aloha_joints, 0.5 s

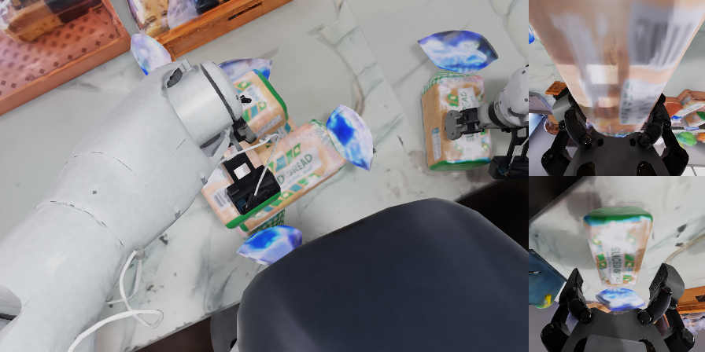R joints -103 33 59 -112 -132 -17 -25, 246 -481 147, 1 0 -100, 38 92 1, 119. L joints -62 -90 52 -99 72 -41 32, 378 35 355, 5 -2 -100, -18 98 -3, 109. Camera 193 28 1072, 15 -7 -99, -41 -91 0
[-1.088, -1.563, 0.905, -1.719, 1.252, -0.712, 0.559, 0.91, -1.800, 0.568, 1.038, -1.953, -2.305, -0.294, -0.444, 0.99]

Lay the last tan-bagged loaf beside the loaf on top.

[-1.010, -1.632, 0.958, -1.728, 1.184, -0.627, 0.457, 0.67, -2.158, 0.424, 1.395, -1.728, -2.383, -0.328, -0.502, 1.00]
